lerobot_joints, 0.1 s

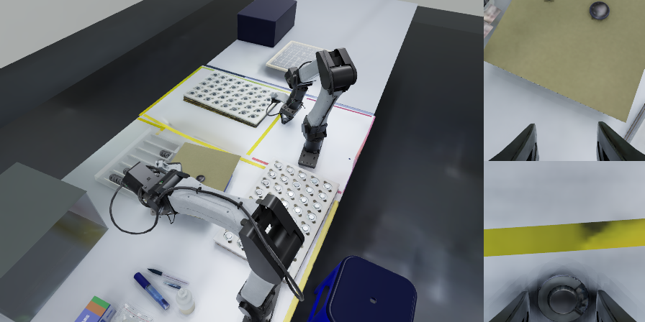R joints -52 74 30 -35 -9 -40, 149 -487 15, 24 -6 -97, -21 -98 1, 44. L joints -12 82 68 -51 28 44, 304 189 187, 27 -54 -80, -89 -45 1, 42. Camera -51 599 888, 24 -64 -73, -93 -35 0
{"right_j1.pos": -52.5, "right_j2.pos": 73.7, "right_j3.pos": 29.7, "right_j4.pos": -34.7, "right_j5.pos": -9.2, "right_j6.pos": -39.9, "right_grip.pos": 45, "left_j1.pos": -12.2, "left_j2.pos": 81.6, "left_j3.pos": 67.9, "left_j4.pos": -51.1, "left_j5.pos": 28.1, "left_j6.pos": 44.3, "left_grip.pos": 43}

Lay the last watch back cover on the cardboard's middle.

{"right_j1.pos": -52.5, "right_j2.pos": 74.4, "right_j3.pos": 29.2, "right_j4.pos": -34.2, "right_j5.pos": -9.4, "right_j6.pos": -39.9, "right_grip.pos": 26, "left_j1.pos": -12.2, "left_j2.pos": 81.6, "left_j3.pos": 67.9, "left_j4.pos": -51.1, "left_j5.pos": 28.1, "left_j6.pos": 44.3, "left_grip.pos": 43}
